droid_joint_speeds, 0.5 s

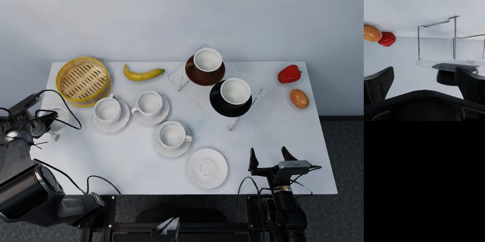R joints 1 1 3 2 19 -4, 180 -291 144, 95 2 -31, -4 100 -4, 99. L joints 35 87 -52 3 38 -10, 271 502 118, 26 29 -92, -68 73 4, 7. Camera -6 -1 881, 37 0 -93, 0 -100 0

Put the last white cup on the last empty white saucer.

[0.00, 0.00, 0.00, 0.00, 0.00, 0.00, 0.00, -0.32, -0.30, 0.24, 0.00, 0.04, 0.02, 1.00]
